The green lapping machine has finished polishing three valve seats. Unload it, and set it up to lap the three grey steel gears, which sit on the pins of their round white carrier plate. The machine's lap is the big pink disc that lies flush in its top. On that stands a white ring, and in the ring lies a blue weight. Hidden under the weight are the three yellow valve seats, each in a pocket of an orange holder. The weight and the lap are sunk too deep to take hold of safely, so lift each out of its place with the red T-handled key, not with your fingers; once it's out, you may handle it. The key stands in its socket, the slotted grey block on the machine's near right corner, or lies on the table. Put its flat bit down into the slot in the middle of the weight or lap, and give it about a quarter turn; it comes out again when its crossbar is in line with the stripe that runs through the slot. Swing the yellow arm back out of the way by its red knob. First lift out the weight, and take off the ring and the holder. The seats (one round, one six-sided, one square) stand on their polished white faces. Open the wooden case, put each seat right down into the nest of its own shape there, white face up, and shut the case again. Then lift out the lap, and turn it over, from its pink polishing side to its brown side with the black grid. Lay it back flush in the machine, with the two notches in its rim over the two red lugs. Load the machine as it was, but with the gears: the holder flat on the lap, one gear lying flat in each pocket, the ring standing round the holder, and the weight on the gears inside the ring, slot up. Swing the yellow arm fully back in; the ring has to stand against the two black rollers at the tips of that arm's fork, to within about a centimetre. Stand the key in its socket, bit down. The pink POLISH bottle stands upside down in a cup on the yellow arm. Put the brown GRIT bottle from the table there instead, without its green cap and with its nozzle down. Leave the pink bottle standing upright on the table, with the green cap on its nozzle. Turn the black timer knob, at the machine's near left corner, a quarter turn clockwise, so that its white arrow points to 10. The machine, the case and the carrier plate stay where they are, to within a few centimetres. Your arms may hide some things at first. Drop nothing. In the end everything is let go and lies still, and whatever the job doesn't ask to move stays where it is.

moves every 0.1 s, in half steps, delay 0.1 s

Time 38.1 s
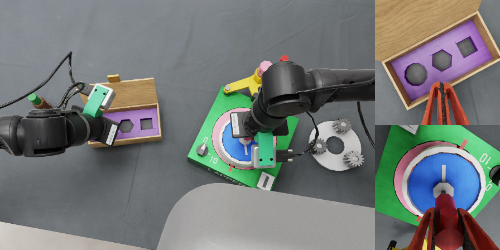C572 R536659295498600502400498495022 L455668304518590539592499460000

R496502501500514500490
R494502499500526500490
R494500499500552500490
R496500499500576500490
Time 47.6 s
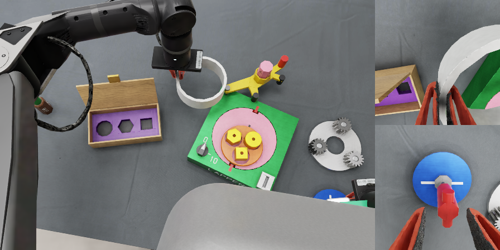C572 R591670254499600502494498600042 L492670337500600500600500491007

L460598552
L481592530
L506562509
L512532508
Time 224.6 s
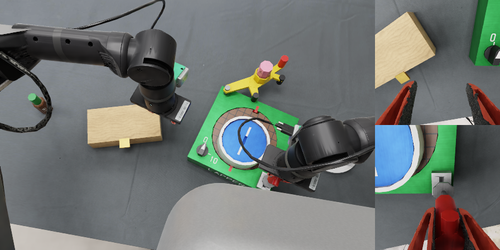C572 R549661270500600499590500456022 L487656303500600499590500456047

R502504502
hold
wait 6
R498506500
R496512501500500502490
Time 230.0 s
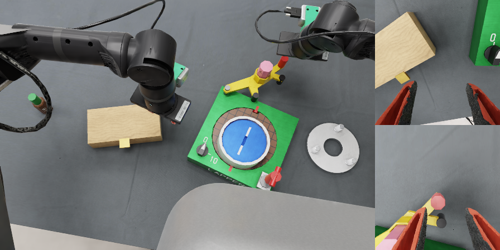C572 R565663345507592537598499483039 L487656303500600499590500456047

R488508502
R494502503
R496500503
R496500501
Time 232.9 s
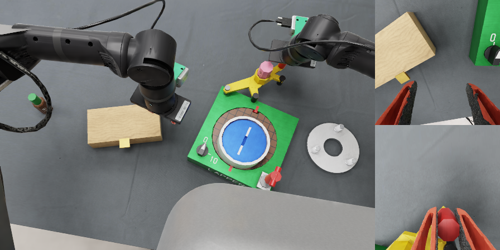C572 R566674346509593536597500475018 L487656303500600499590500456047

R526494414479556506500
R518496404477560510500
R510496403480560514500
R497500401480560516500
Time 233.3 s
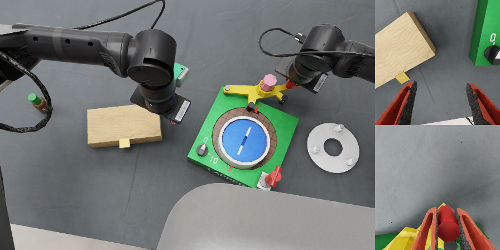C572 R568674327514598517577500436018 L487656303500600499590500456047

R487502403483562517500
R480502418487554517500
R479502435489544516500
R483500458494530511500
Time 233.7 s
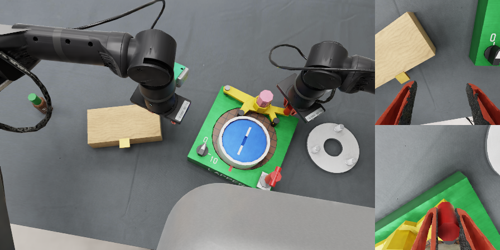C572 R563674311506600503545500411018 L487656303500600499590500456047

R492500475497518509500
R493500481497514507500
R493500483497514507500
R495500485499514504500
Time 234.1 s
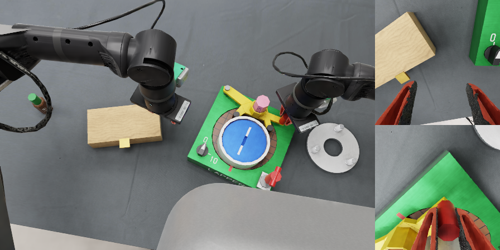C572 R560674306502600501534500406018 L487656303500600499590500456047

R496500489500512502500
R501500492500506502517
R501500492498502500517
R505502495498502500511
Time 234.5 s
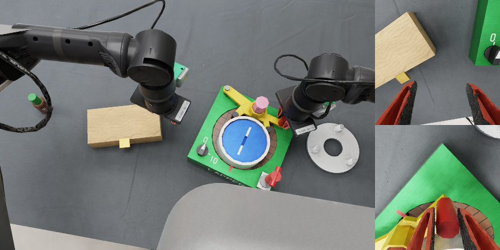C572 R559674305500600502531501405033 L487656303500600499590500456047

R506500497
R506500497
R508500499
R508500499
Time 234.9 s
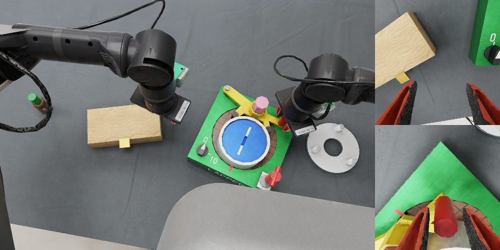C572 R559674305500600501530501405034 L487656303500600499590500456047

R504500499
hold
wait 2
R501476504
R501452508
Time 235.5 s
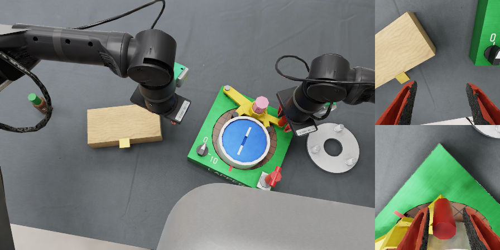C572 R559672304499600499530500404034 L487656303500600499590500456047

R489420520
R477400528504498497500
R443404544504496497513
R408414557506494499512
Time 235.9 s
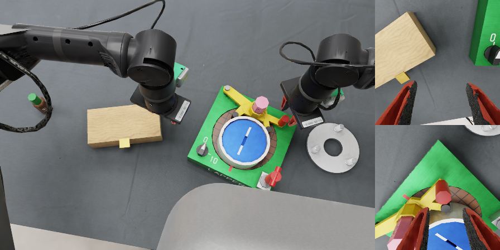C572 R556659308500600498529498404040 L487656303500600499590500456047

R411458546504492501506
R426496529504492499500
R464520512
R492526503
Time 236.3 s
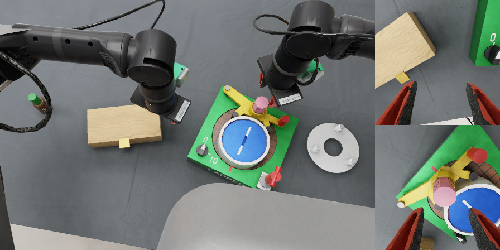C572 R544654314500600501531501405045 L487656303500600499590500456047

R505518503
R505510505
R503504506
R503502506
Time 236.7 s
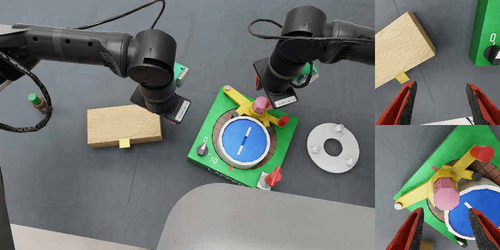C572 R544656314500600500532500405045 L487656303500600499590500456047

R503502506
R503502504
R503502504
hold
hold
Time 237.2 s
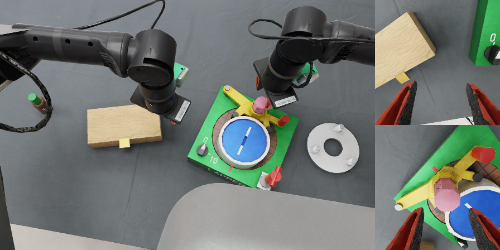C572 R544657315501600501532500405045 L487656303500600499590500456047

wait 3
R504516497
R505534493
R502546489
R497550492
R495538495
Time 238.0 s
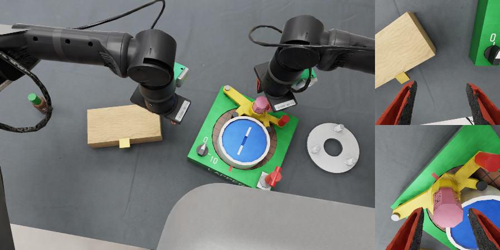C572 R545664314501600501532501405045 L487656303500600499590500456047

R495526497
R494512499498500502471
R494504501500502502471
R494500499500500500484
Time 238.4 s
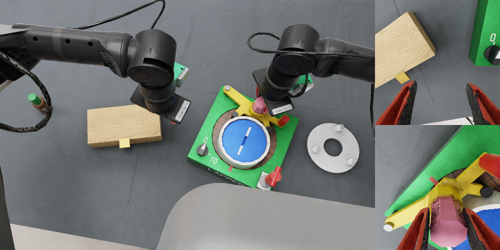C572 R546667314501600501531500405030 L487656303500600499590500456047

R494500499500498500488
R496500499500500500488
R496500499500500500488
R496500499
R496500499
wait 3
R500490500 L497500507489490494500
R504480501 L494500513480480489500
R505466503 L498500513460460481500
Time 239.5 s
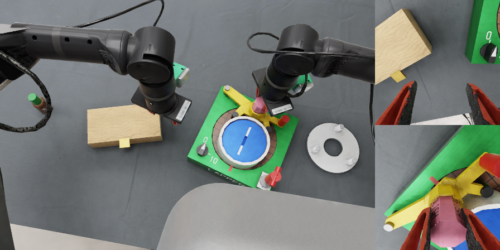C572 R546667314501600500531500405030 L488656303504600492592493461047

R505452503 L509500503444446471500
R507434507 L517498505440440468500
R508422509 L521500502436438469500
R507434507490516512490 L525500502434438469500
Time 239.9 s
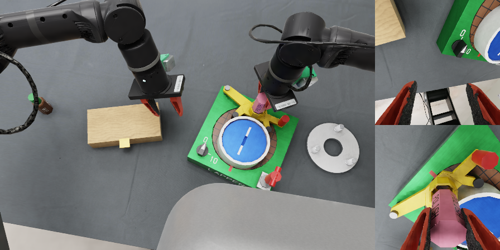C572 R545657314500600499532499405030 L493653303535585460593465508047

R507450505477530522490 L527498501436440469500
R508472499463550533490 L528496499436440469500
R504484489450562541490 L528496497434440469500
R499492480447564544490 L530494495434440469500
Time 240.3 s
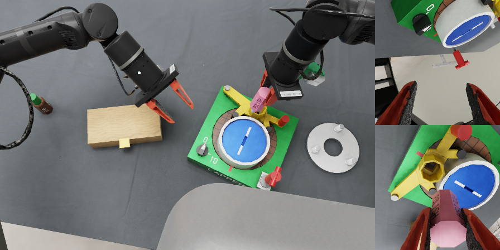C572 R542649311469592474502474404030 L502650302576544451565463567047

R496500474445566544490 L530492495434440469500
R492502467443566546490 L528492495434442469500
R494504465443566546490 L528492495436444469500
R496504466443564546490 L523492502452458478500
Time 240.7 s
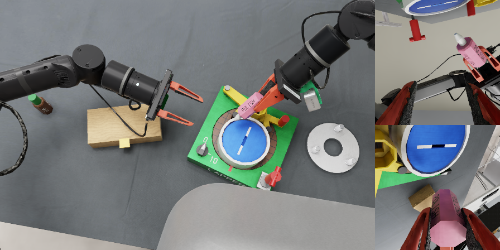C572 R536648306433566467479440423030 L508647303596509473528487595047

R496502466443562546490 L516494507467474485500
R495504472441564545490 L508494509484486493500
R498504474441564545490 L502498502496496499500
R499508472441562545490
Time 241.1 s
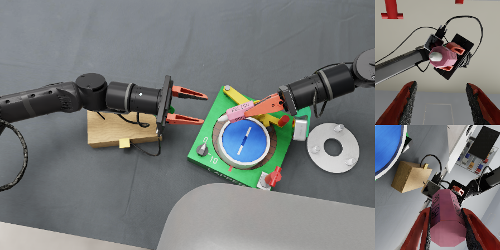C572 R530645302403522489483407469030 L511646304599500484516501599047

R498512468441560545490
R503512483455546534490
R508510497467530522490
R509502507483516509490
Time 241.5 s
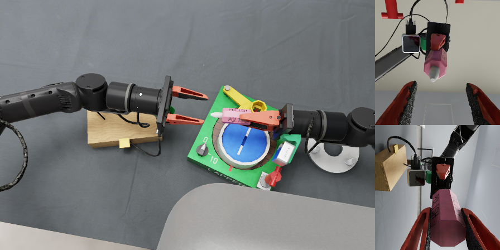C572 R529646300401501513499400497030 L510646304599500484516501599047

R506500499494504503490
R506498499
R506498499
R506498501
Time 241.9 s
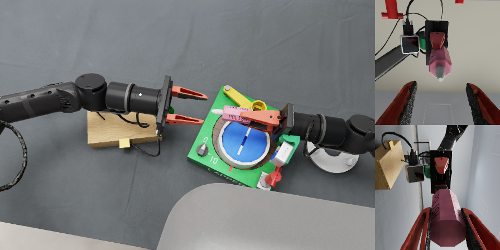C572 R530646300401500515500400500030 L510646304599500484516501599047

R507496503
R506496501
R504498499
hold
hold
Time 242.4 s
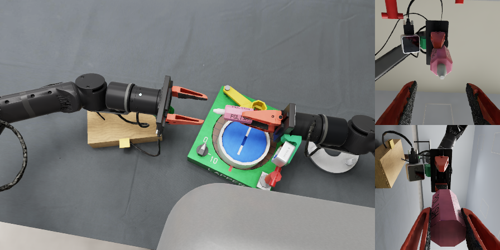C572 R530646300401500516500400500030 L510646304599500484516501599047

hold
L519500495
L541500489
L556500484
L568498480
L562498483
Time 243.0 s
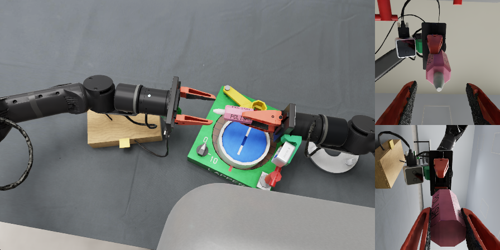C572 R530646300401500516500400500030 L519646304599501486514500599047

L552498485
L535502492
L524504496
L512504500500502498469
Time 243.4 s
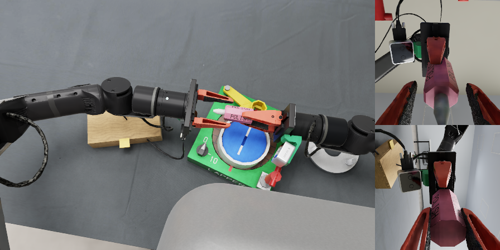C572 R530646300401500516500400500030 L525646302599500485515500599041

L506504501500500500469
L504504499500500500482
L504502499500500500488
L504502499500500500488
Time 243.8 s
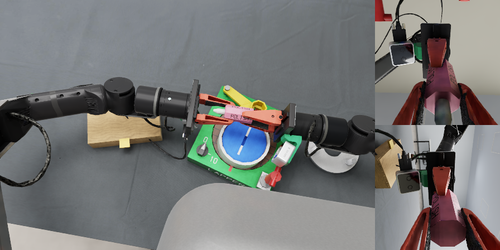C572 R531646300401500516500400500030 L526647302599500484516500599030

L504502499500500500488
L504502499
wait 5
R500500500500500500515
R500500502500500500515
R500500502500500500511
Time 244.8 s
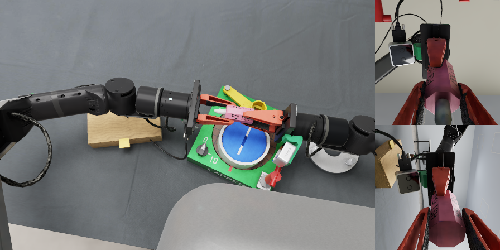C572 R531646300401500516500400500042 L526647302599500485515500599030

L498496500
hold
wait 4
R516502497
R532502496
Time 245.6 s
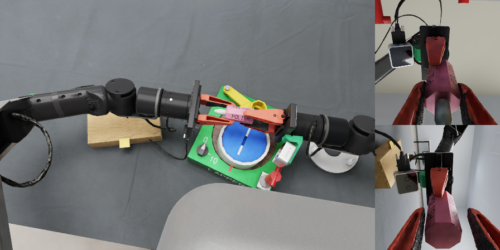C572 R531646299401499515501400500043 L526647302599500485515500599030

R536502496 L478498504
R540504499 L459498509
R526504499 L432500518496494513490
R514504502 L413502525494488523490
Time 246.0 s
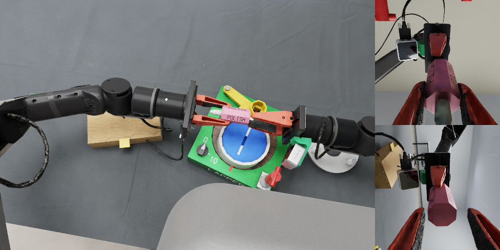C572 R536646299401499515501400500043 L520648303599502485515503599030

R506502501 L386506536494484536490
R506502499 L372516547494480546490
R506502501 L362524557496478547490
R506504501 L363524554495480543490
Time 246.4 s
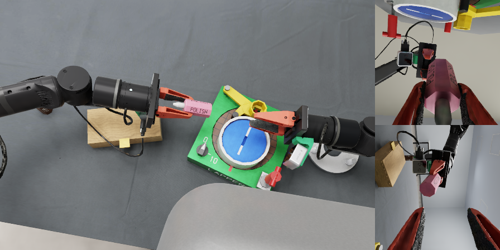C572 R536646299401499515501400500043 L494653311594534496500513599030

R504502499 L367526550495482541490
L367528552495482539490
L367528554495482539490
L371528551495482539490
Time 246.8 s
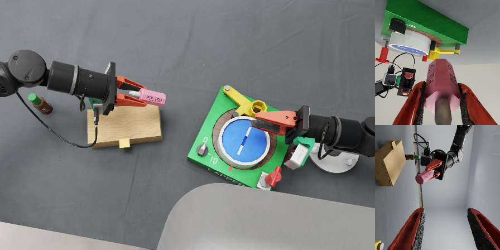C572 R537646299401499515501400500043 L472659319583556501487517598030

L374526548494484538490
L374526546494484538490
L378528548492482538490
L384528546492482538490
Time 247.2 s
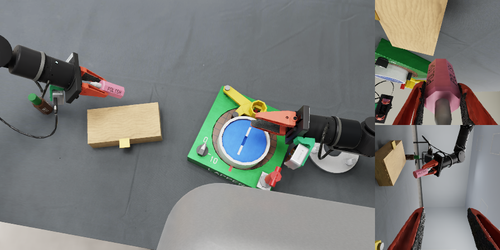C572 R537646299401499515500400500043 L447666327564577505472517594030

L388532544495482539490
L388532544493484540490
L394536543491484540490
L398536546491482542490
